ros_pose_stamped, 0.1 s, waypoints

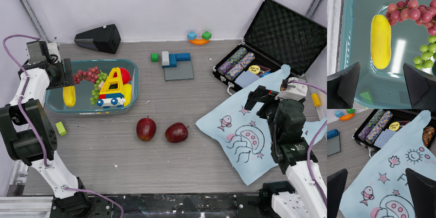R 302 -295 218, 97 -10 -23, -15 -96 -23, 85. L 434 418 122, 58 12 -81, 19 -98 -1, 65. Camera -172 14 970, 50 2 -87, 0 -100 -2
right_pose: {position: {x: 0.3020, y: -0.2954, z: 0.2175}, orientation: {x: -0.774, y: 0.133, z: -0.618, w: 0.041}}
right_gripper: {position: 0.0846}
left_pose: {position: {x: 0.4343, y: 0.4185, z: 0.1223}, orientation: {x: -0.946, y: -0.091, z: -0.308, w: 0.034}}
left_gripper: {position: 0.0652}

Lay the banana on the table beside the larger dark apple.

right_pose: {position: {x: 0.3021, y: -0.2954, z: 0.2178}, orientation: {x: -0.773, y: 0.133, z: -0.618, w: 0.042}}
left_pose: {position: {x: 0.4503, y: 0.4256, z: 0.1119}, orientation: {x: -0.941, y: -0.113, z: -0.316, w: 0.037}}
left_gripper: {position: 0.0644}
